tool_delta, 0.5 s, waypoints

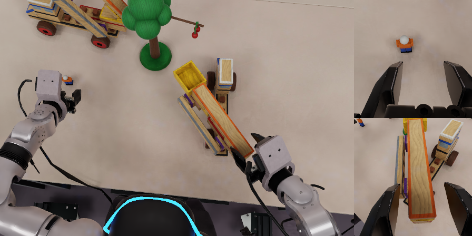R 141 726 146, -47 51 72, 84 2 53, 48. L -278 851 310, 9 70 71, 99 -3 -10, 47. Camera 917, 0 96 27, 100 0 0

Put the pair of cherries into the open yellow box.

R500500500500500500501 L503475529512502494501
